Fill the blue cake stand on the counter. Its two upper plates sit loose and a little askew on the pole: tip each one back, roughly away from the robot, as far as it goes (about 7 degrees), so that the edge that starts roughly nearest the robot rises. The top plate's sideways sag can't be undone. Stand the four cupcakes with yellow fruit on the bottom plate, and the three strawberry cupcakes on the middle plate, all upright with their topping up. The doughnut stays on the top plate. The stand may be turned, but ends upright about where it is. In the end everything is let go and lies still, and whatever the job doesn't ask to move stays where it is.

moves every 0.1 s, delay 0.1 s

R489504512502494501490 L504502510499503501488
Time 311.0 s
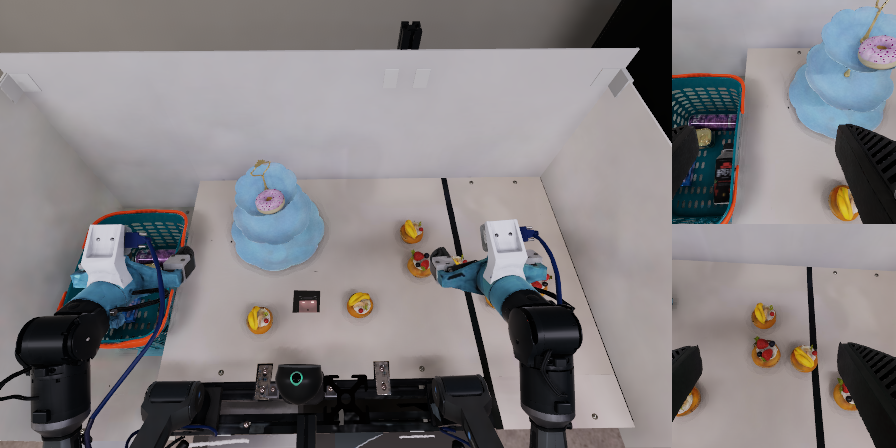C559 R558656326498564577600496506094 L415653325500562579600500500094

R478509524503489501490 L509504520499507502488
R461514540502480502478 L515506534498512502476
R450516551500475502483 L520507545499516501482
R443519555498472503474 L522506550500518500473
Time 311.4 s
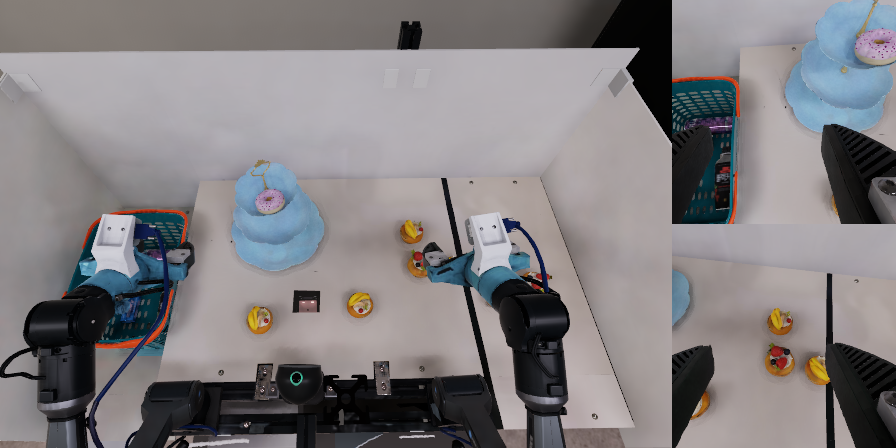C559 R550659333487564576598498519073 L417656331505565576600502492070

R441520555497472503482 L523504551501519500481
R441520555497472503474 L523502552503519499472
R441518555499473503482 L522501552504519498481
R441516556502474503474 L522502552505519497473
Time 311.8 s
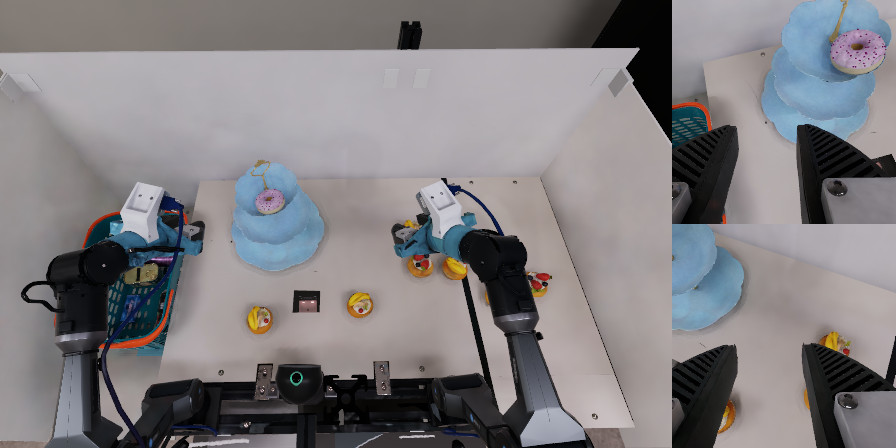C559 R533668348465569564589504545044 L422660345518567572596502474039

R441514555504475504482 L521501552507519496481
R441515555506476506478 L522502555509520495479
R441516554507478507486 L523503559511520493487
R441516554509480508489 L527505567514522490500
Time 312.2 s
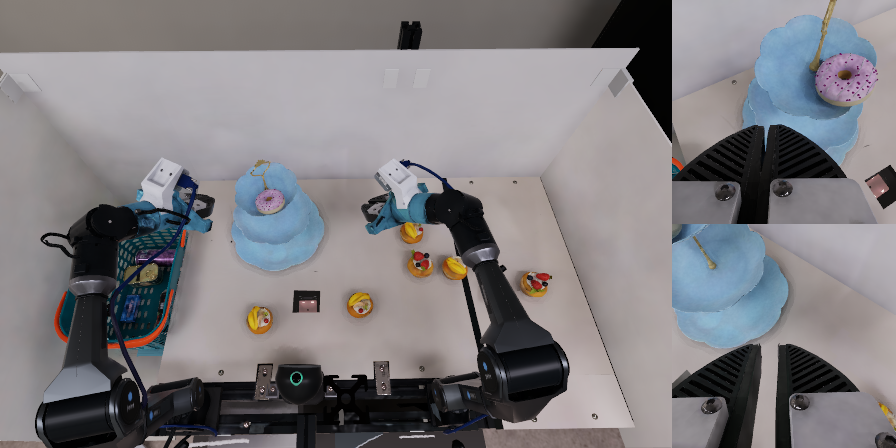C559 R511678366443567547570509571006 L429665364539564567587499450001

R441516554510481509500 L530507574517523488500
R441516554511483510500 L529505569519520487500
R441516553512485511500 L526503560519516486500
R441516551513487512500 L518497541515510489500
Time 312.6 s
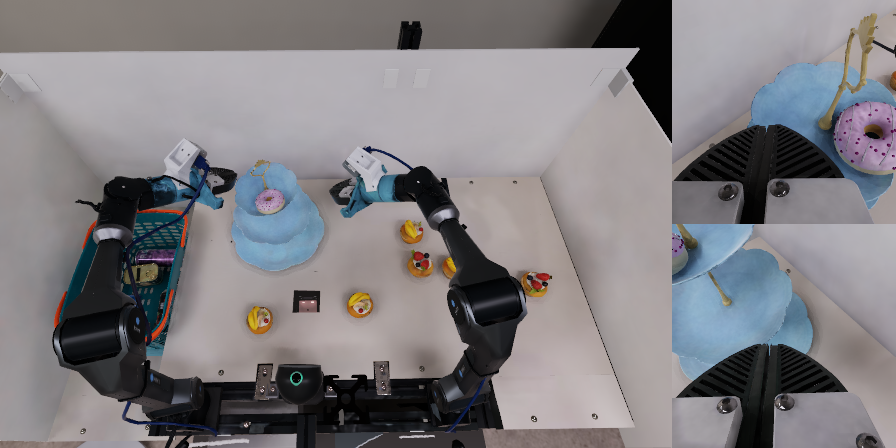C559 R492686383427557537551510585000 L438672386562548562572498430000

R441515551514489514500 L512493527511506492500
R448511544514493513500 L507490514506502495500
R455508538512496512500 L505490506504501497500
R469502526509498509500 L504491503502501498500
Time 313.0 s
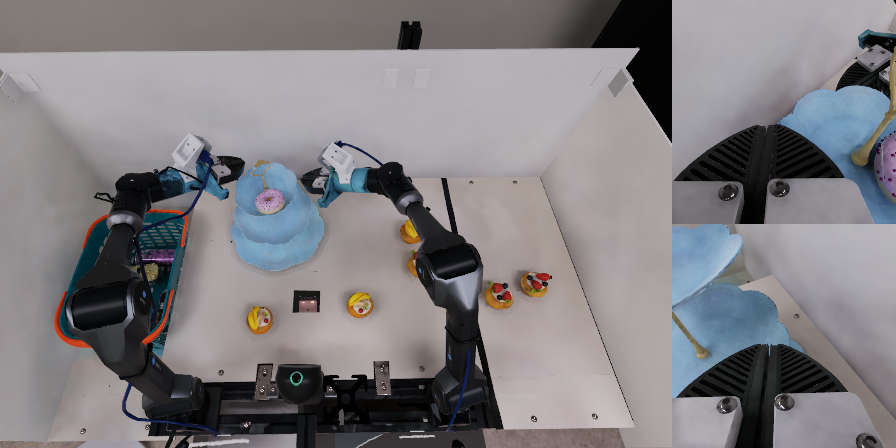C559 R475694397416543533540507591000 L440673395568538563568500427000

R480498517507499506500 L504492502502501498500
R490495509505500504500 L504492502
R495493505504500502500 L504493501
R498493504 L504494501
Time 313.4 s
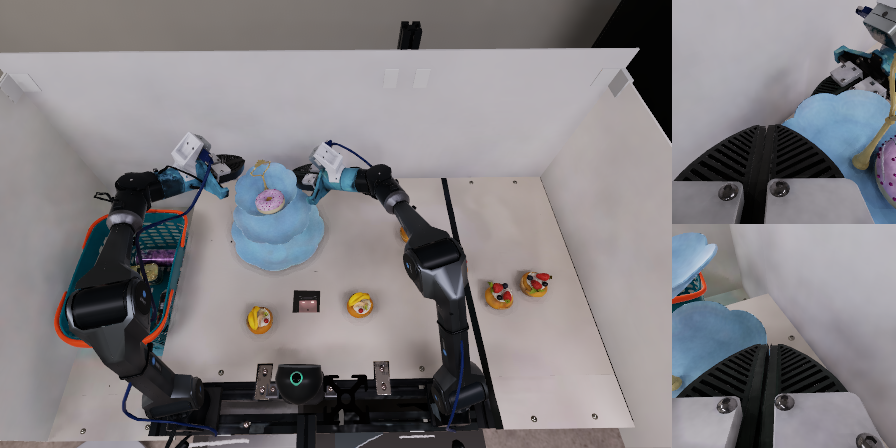C559 R467697404413535535539504592000 L440672395568536564568500427000

R498494503 L504496500
R498495502 L503498499
R498496502 L502500499
R498497502
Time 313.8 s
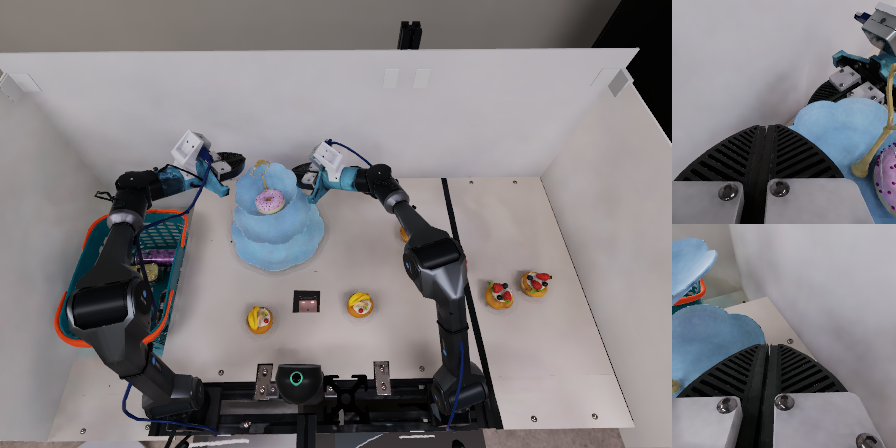C559 R466696404413534535538503592000 L440671396569535564568500427000

R499497501
hold
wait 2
R497505502 L503505503
R495509503 L506509506
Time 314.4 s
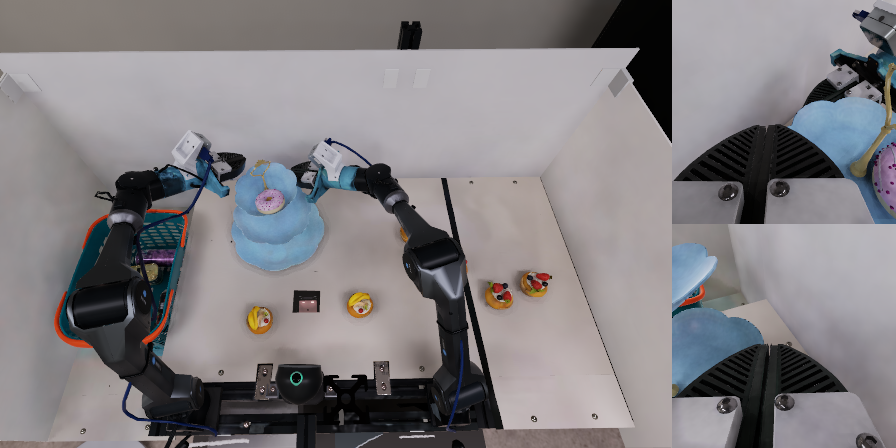C559 R466695404413533536539502592000 L441671396569535563567500426000

R492516505 L508515508
R491520505 L507520510
R494520504 L502522509
R497518503 L498524506
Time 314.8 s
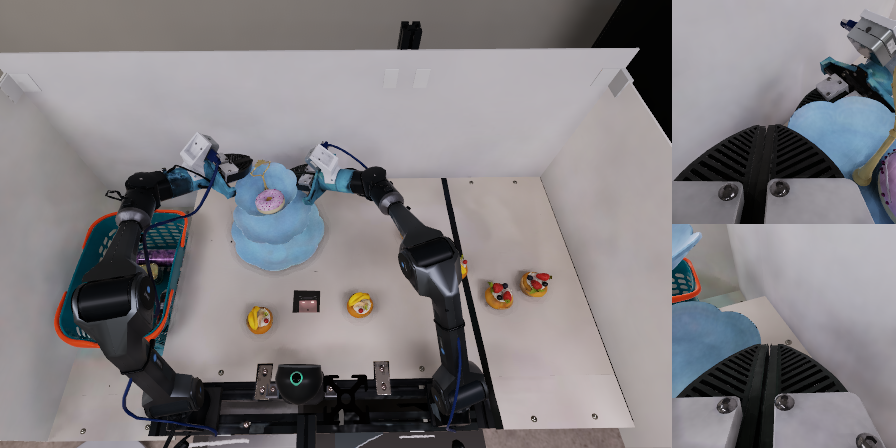C559 R463700406413533536539502592000 L444675398571534562566501425000

R499516502 L496523504
R500516501 L496523503
R500520500 L496524503
R501525500 L496529502498498501500
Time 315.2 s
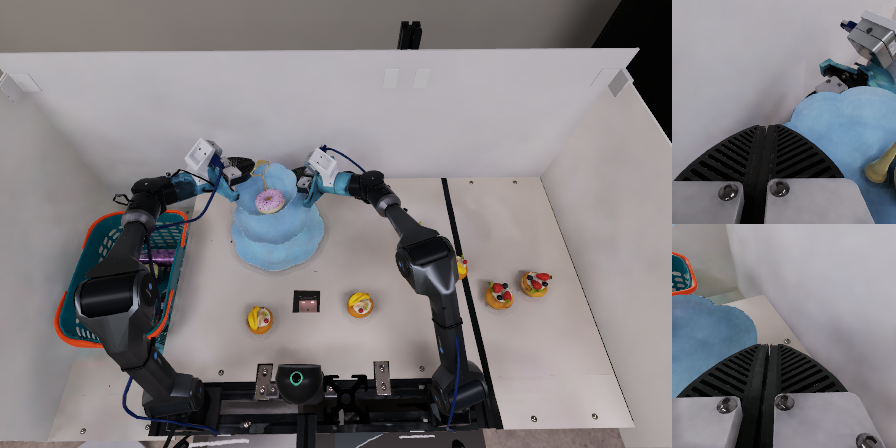C559 R462703407412531536538501592000 L445678399571532563566502425000

R502529500497501499500 L496528501497498501500
R502532499496501498500 L496527501496499502500
R502531499496500498500 L496524500495499502500
R503529498496500497500 L496524500495499502500
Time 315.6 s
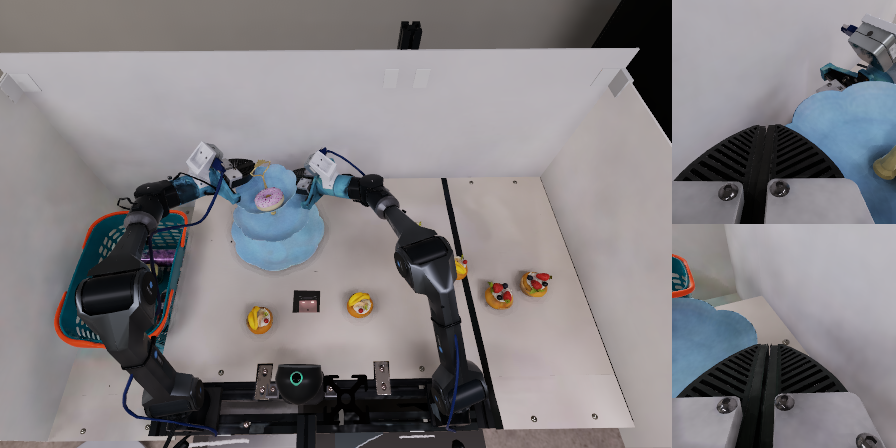C559 R462704407412529537539500592000 L445680399571530564566503425000

R503529498496500497500 L496524500495499502500
R503529497496500496500 L496524499495499502500
R504522497496500496500 L496514499494499502500
R504516496496500496500 L497505498494499502500
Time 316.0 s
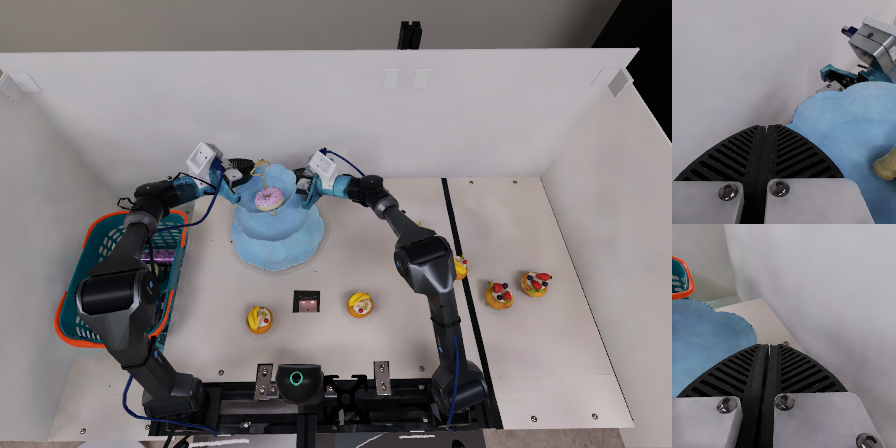C559 R462704408412528537539500592000 L444680399571530564567503425000

R505506495496500496500 L495491496495499502500
R505496495496500496500 L494479495496499502500
R507488494497500497500 L493476494498499502500
R509480494498500498500 L492473493
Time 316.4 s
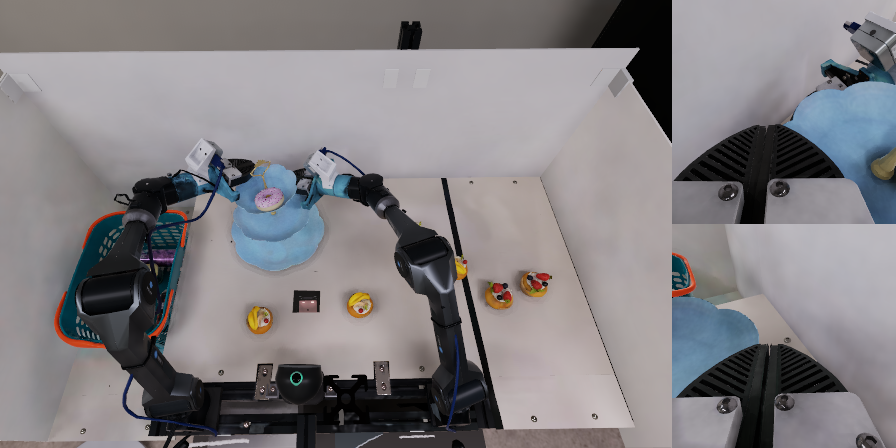C559 R462704407412531536539502592000 L444680399570535562567499426000

R508479494 L494476494
R507481495 L496482496
R506489496 L497486497
R505494497 L497487498
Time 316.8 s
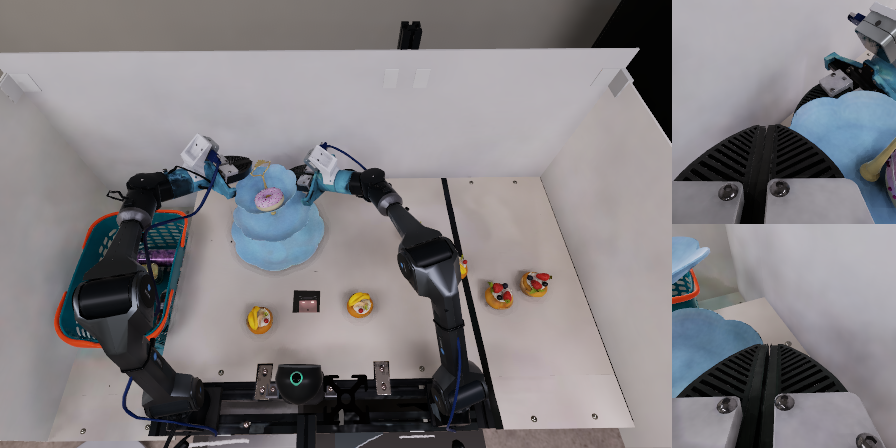C559 R463699406413532537539501592000 L443676398570536562567498426000

R504496496 L497487498
R503495496 L497487498
R503495496 L498489498
R503496496 L499492498
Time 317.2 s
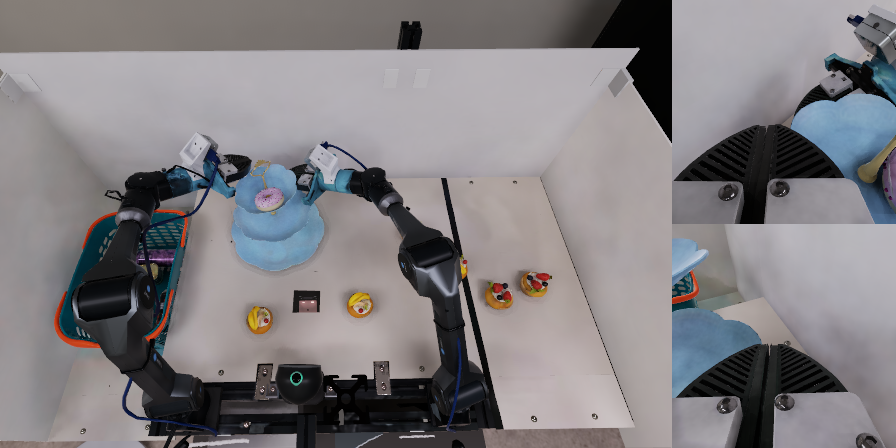C559 R464699406413533537540502592000 L443675398570535562567499426000

R502497497 L499497499
R502499498
R501501498
R500502499
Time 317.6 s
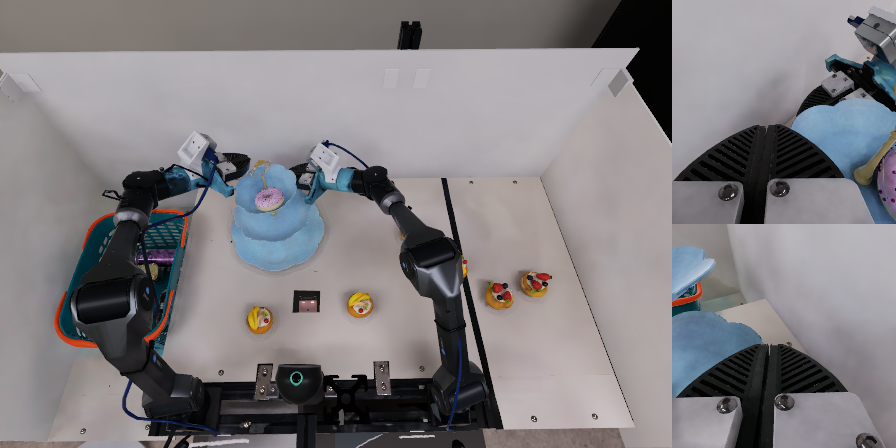C559 R464697405413532536539502592000 L443673397570535563567500426000

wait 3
R497507501
R495512502
R494519503
R493526505
R495528505
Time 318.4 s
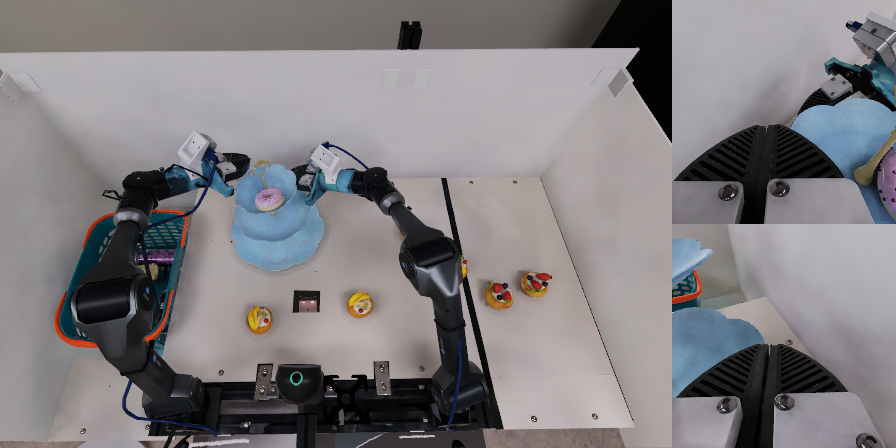C559 R464700405412533536538502592000 L443673397570535563567500426000

R496527504
R497524503
R497524503
R498529503
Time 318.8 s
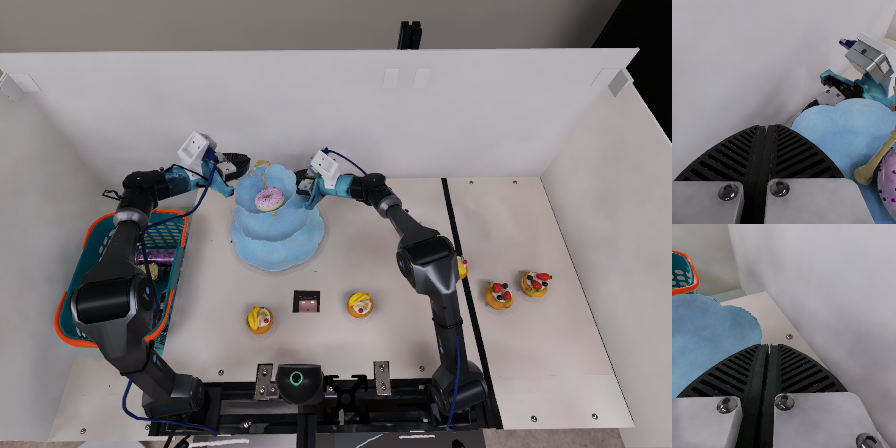C559 R463704406412532535538502592000 L443673397570535563567500426000

R498534502
R499535501498501497500
R499536500497501496500
R500536500496501496500
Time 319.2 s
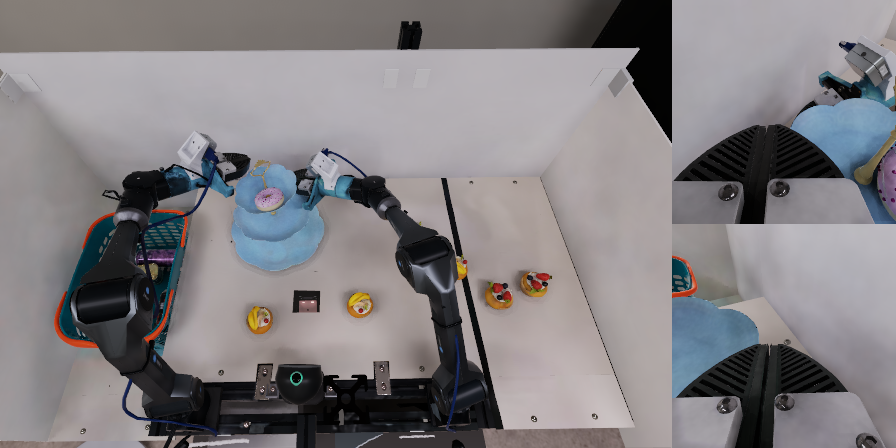C559 R463704407411528537538501592000 L443673397570535563567500426000

R501536500496501496500
R501526499496501495500
R501516499496501495500
R503503498496501495500
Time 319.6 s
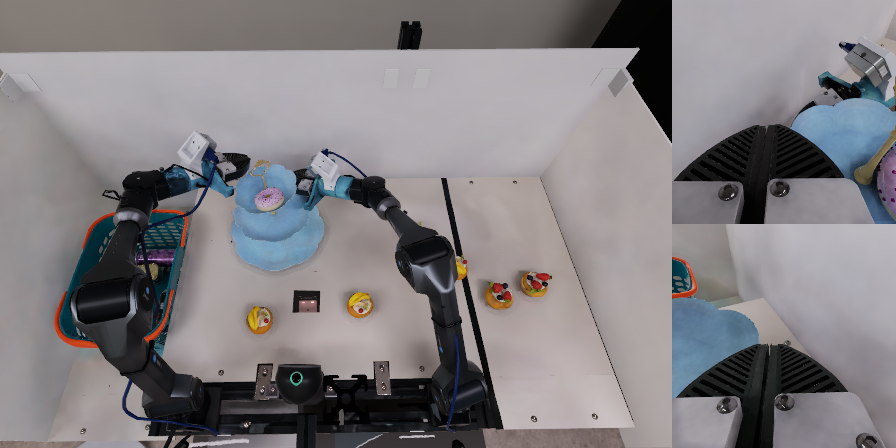C559 R462705407411528537538501592000 L443673397570535563567500426000

R505490497497501495500
R505487497498501497500
R505484498
R502487500
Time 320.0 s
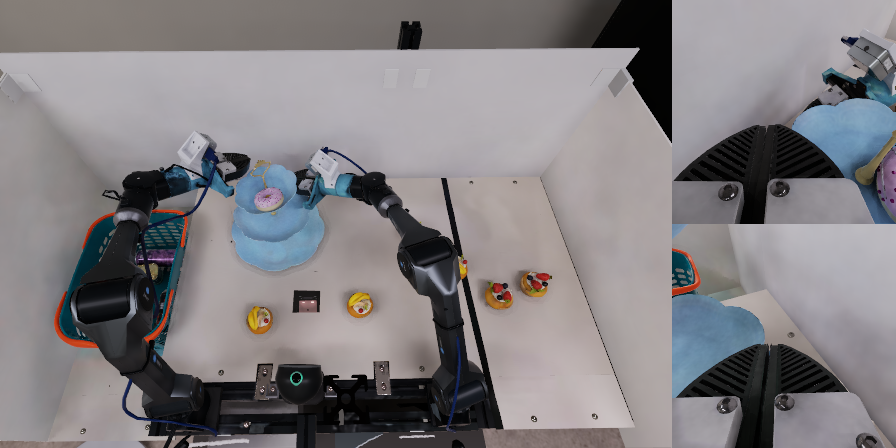C559 R464704405413533535538503592000 L443673397570535563567500426000

R501493501
R501498502
R501499502
R501499502
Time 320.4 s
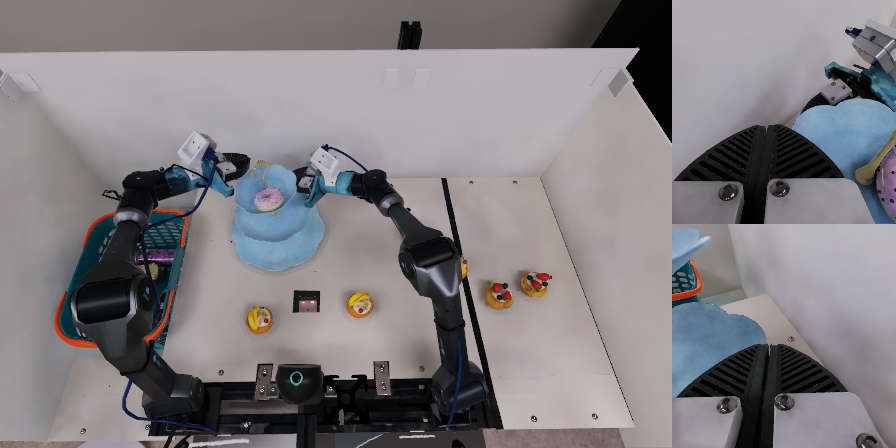C559 R464701405413533536539503592000 L443673397570535563567500426000

R501498502
R501498502
R500498501
R500498501
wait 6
R515499491494502497514 L491503490499500504514
R529499483489505495507 L482505480499501508506
R550500470482510493518 L478506464494499509511
R562503462478514492514 L479505453489497508507
R569506457477517491526 L486505443482492504520
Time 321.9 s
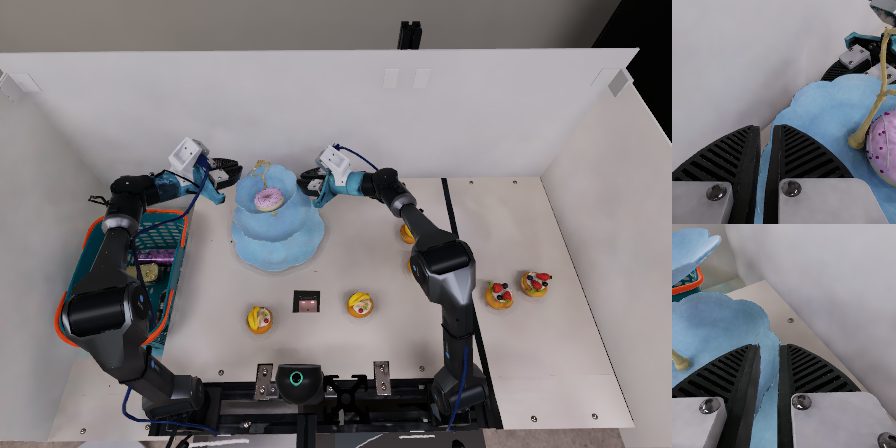C559 R475698399417542537545511589016 L437674390566542563568503427011

R571507457479519491519 L493506437478489501515
R571509457481520492527 L501514435479487503522
R571510456483522492519 L505521436481486506515
R571510456485524493527 L511533437485487510524
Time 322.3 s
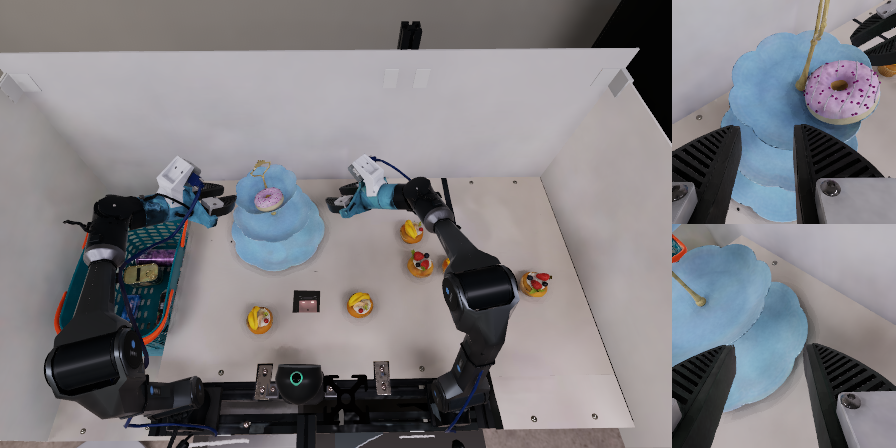C559 R498697384429558541563525574050 L435675369557557559575492435038

R571510456487525494518 L513540439488487513518
R572509456489526495526 L513545441493489513526
R572509456491527495519 L513546443496490512518
R572509455493529495513 L513547445500494509526
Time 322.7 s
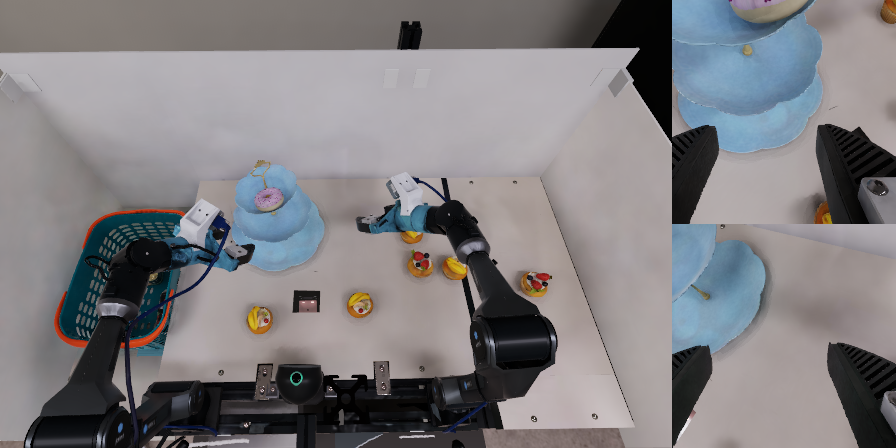C559 R521697369446568550582528550084 L442688346542572555583494444071

R572509455495530495505 L513546446503497506518
R571509454497532495500 L514545448505501502510
R571508454498533494500 L514542450505504498500
R570508455500533494500 L512530464505504496500
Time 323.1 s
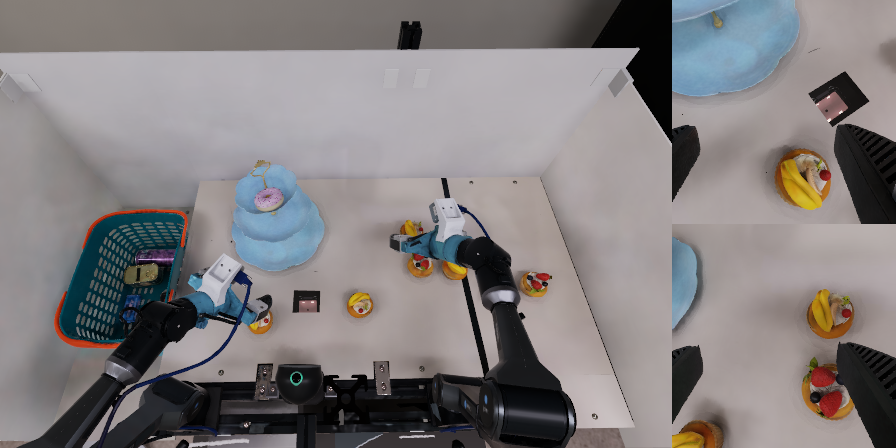C559 R542697356466572560594526523093 L447703327536576555583501445093

R569507456502533493500 L509520477504504495500
R566507457504532492500 L507507492504502496500
R564507458505531491500 L506499499504501497500
R562507459505531489500 L505496502503500498500
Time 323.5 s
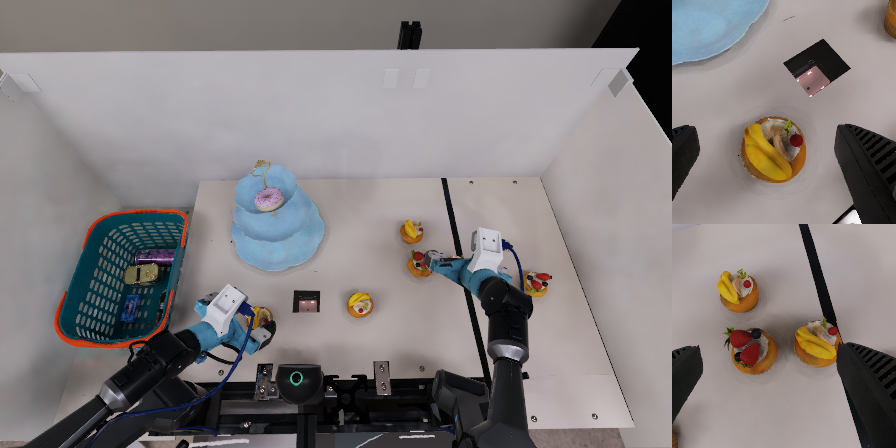C559 R567698340500572570597518482093 L449712316540574554581500441093

R560506459505530488500 L504496503503500498500
R558504460506529487500 L503497503
R555503461506528486500 L503497502
R542502470505521489500 L503497502
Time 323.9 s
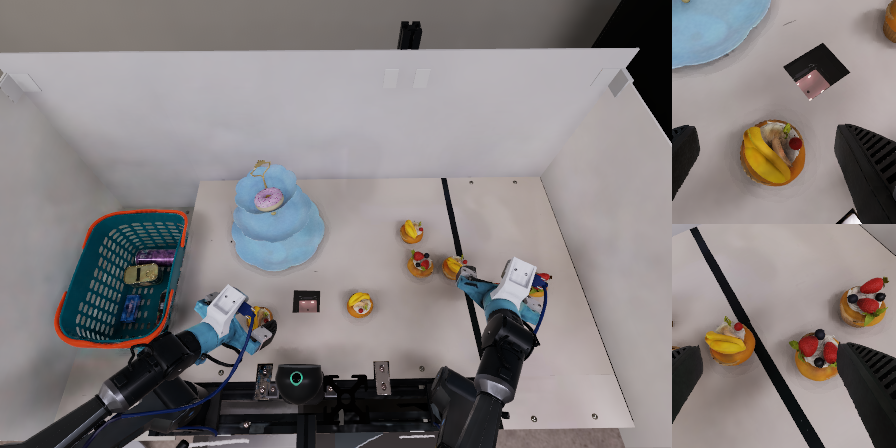C559 R587699328533565569587508451093 L450712317540573556581500442093

R531501478504515492500 L502498501
R517501489502508494500
R507502496500503497500
R502503500
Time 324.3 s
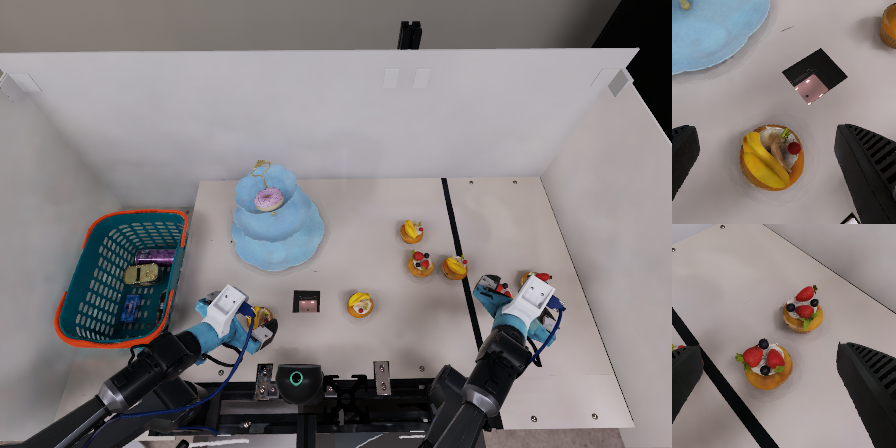C559 R596698321550557565578504437093 L450711317541572557581500441093

R501503500
R501503501
R501503501
R500503501
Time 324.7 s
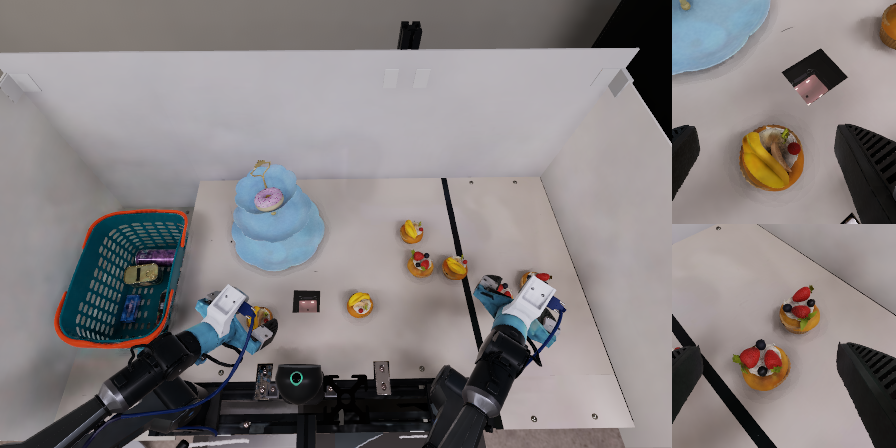C559 R597698321551557564577503436093 L450711317541572557581500441093

R500503501
R500502500
hold
hold
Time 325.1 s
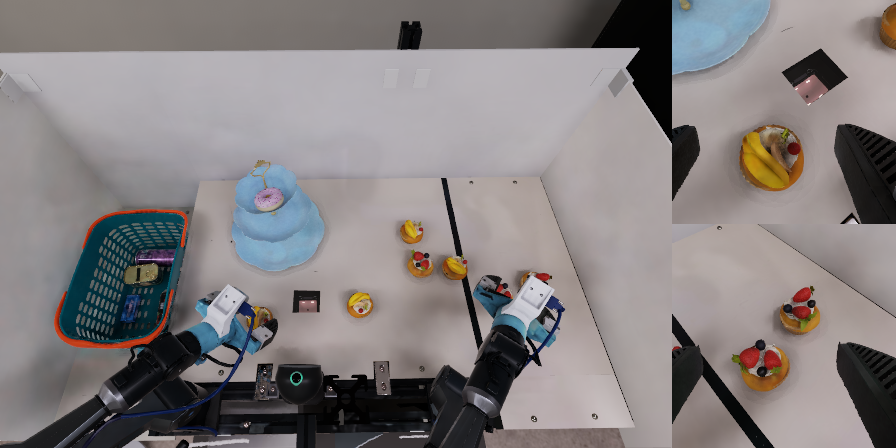C559 R597698321551557565577502437093 L450711317541572557581500441093

L500512502
L500523504
L500533504
L500540504
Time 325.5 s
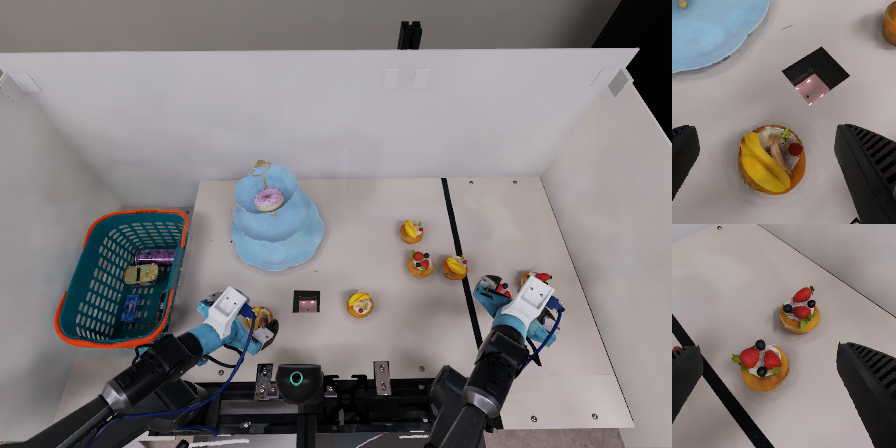C559 R597698321551557565577502437093 L450715317542571557580501441093

L500536503499499499493
L500529503500499499493
L500518503500499499493
L500511503
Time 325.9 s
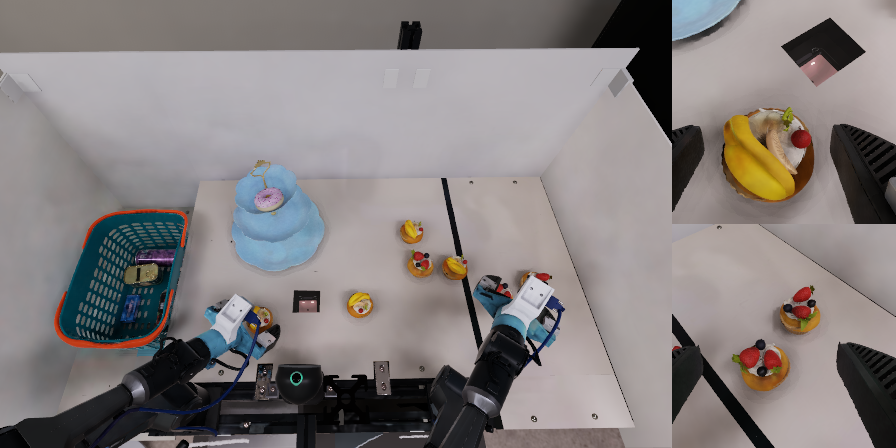C559 R597698321551557565577502437093 L451727318542571557580500440086

L499506502
L498504501
L498503500
L497503500
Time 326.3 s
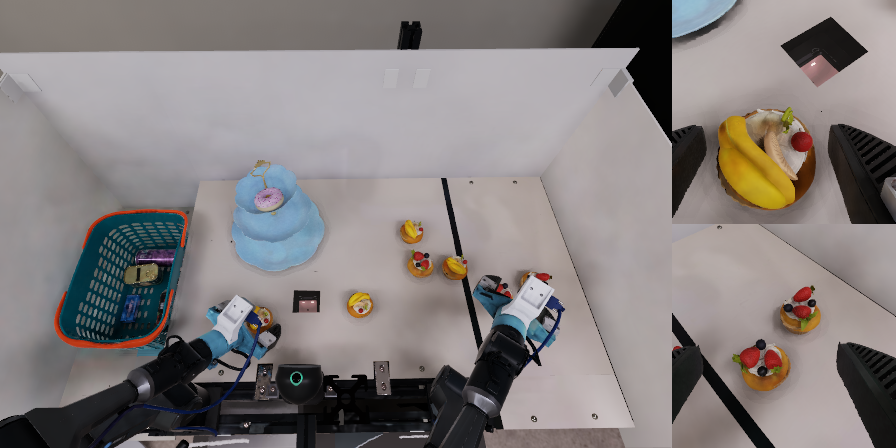C559 R597698321551557565577503437093 L451728318543570557580500440084

L497503500
L498504500
L498503500
L499502500
hold
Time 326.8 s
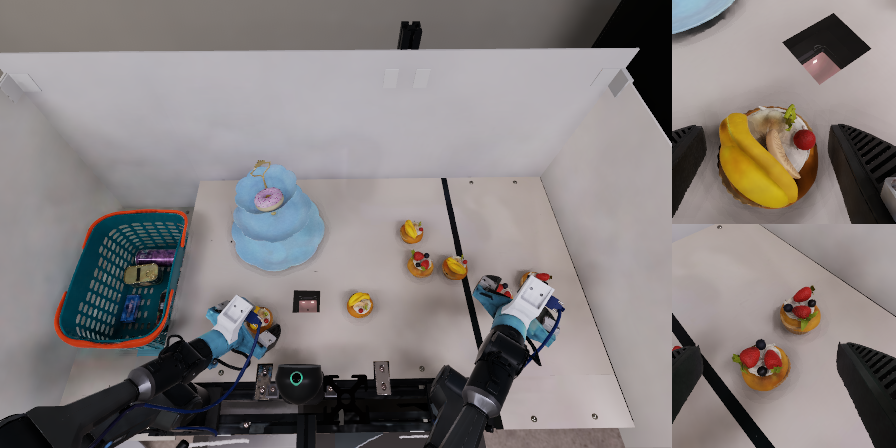C559 R597698321551557565578502437093 L451728318542571557581500441084

hold
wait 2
L500500500500500500460
L500500500501500500460
L500500500500500500465
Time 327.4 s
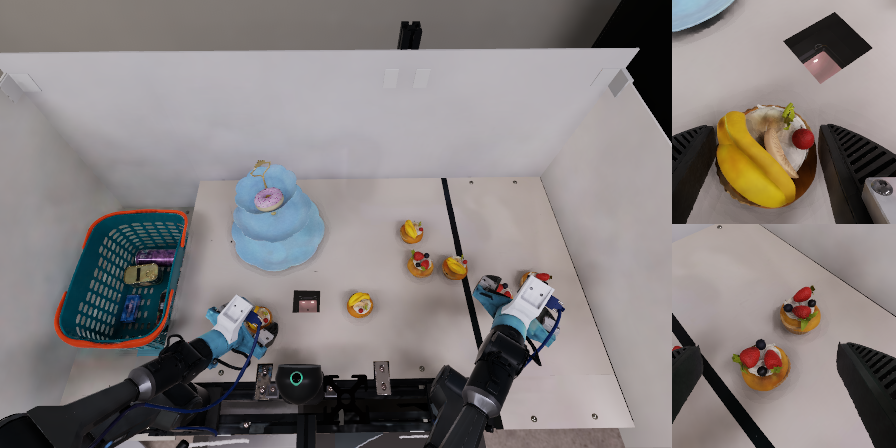C559 R597698321551557565578502437093 L451729318541571557581500441065

L500500500501500500474
L500495500500500500474
L501489499500501500474
L498481502499499501490
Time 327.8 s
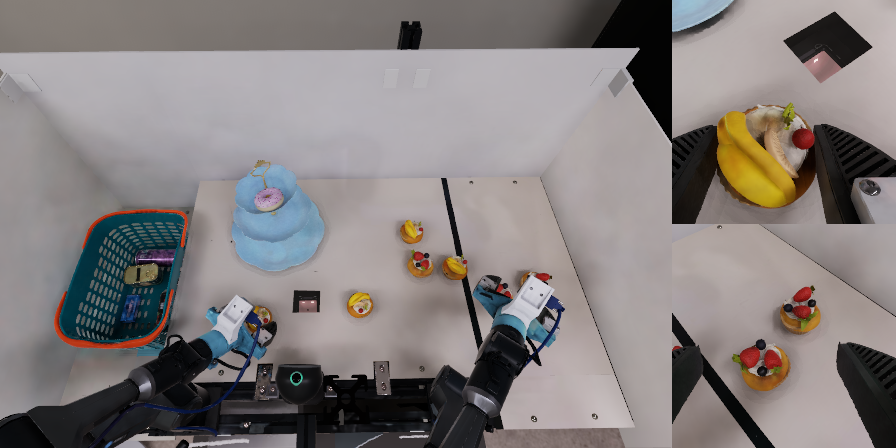C559 R597698321551557565578502437093 L450729318541571557581500441061

L495472507500497500490
L490469520500494500490
L484470531499491500490
L480476538499492501490
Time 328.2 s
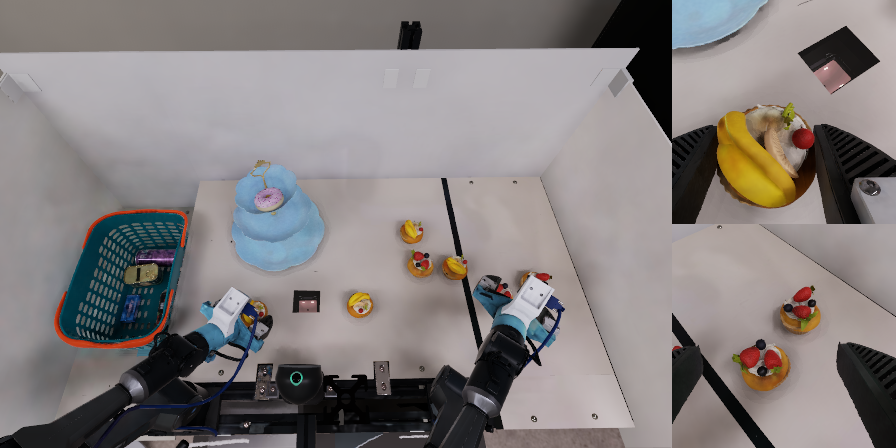C559 R597698321551557565578502437093 L447722322537573558584501446061

L480480541499495501490
L479487543498499501490
L478489545
L476491552499509499490
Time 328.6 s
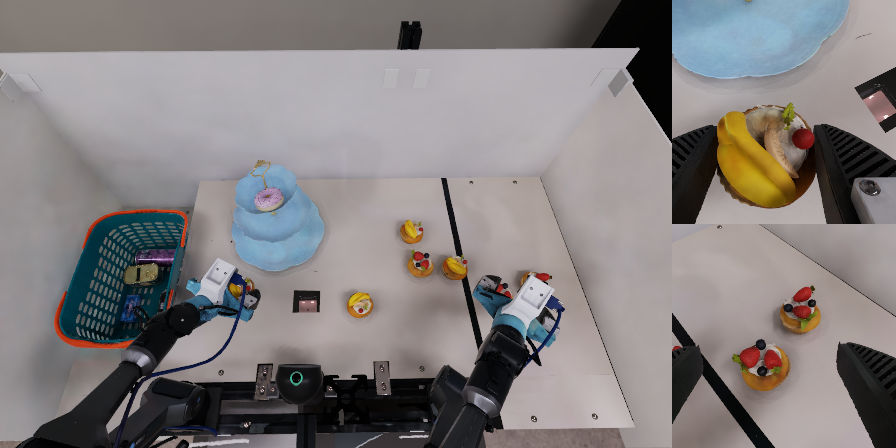C559 R597698321551557565578502437093 L438717335530575559588502453061

L473492557500515498490
L471493563502523497490
L471494565504528496490
L476494561504530495490
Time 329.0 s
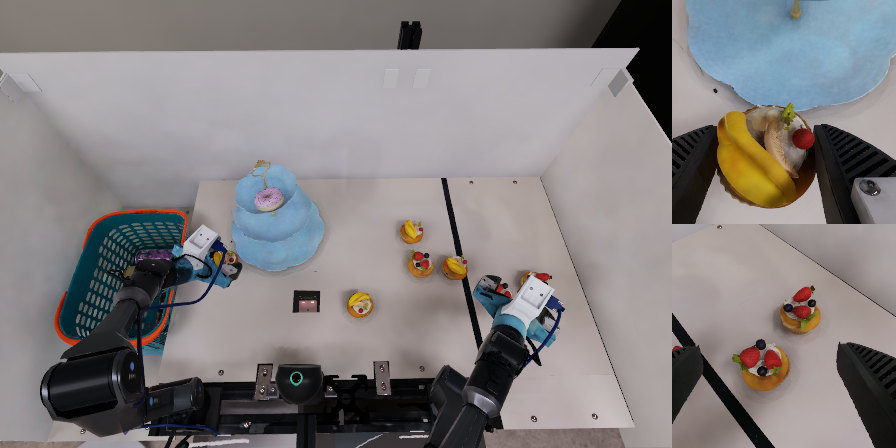C559 R597698321551557565578502437093 L425718355537577553581501442061

L481494556504529495490
L487495549504527495490
L490497543503525497490
L495497530502519497490
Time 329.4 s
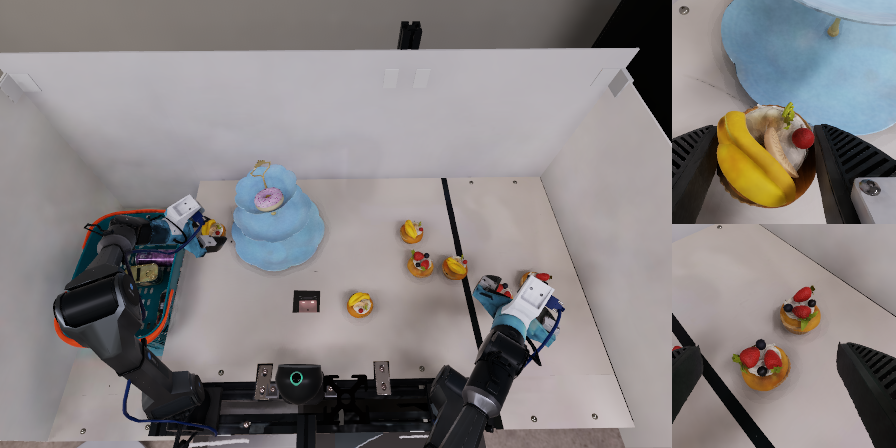C559 R597698321551557565578502437093 L416719374551574544565501424061

L499496519501514498490
L504495507501509498490
L505493500501506498490
L506492497501504498490
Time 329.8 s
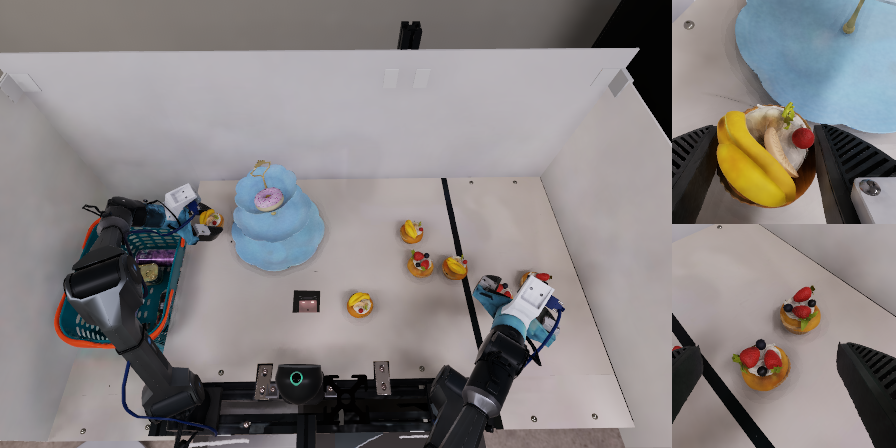C559 R597698321551557565578502437093 L412721383558572537553501415061

L506492498501504498490
L505492498501503498490
L505492498501503498490
L504493498
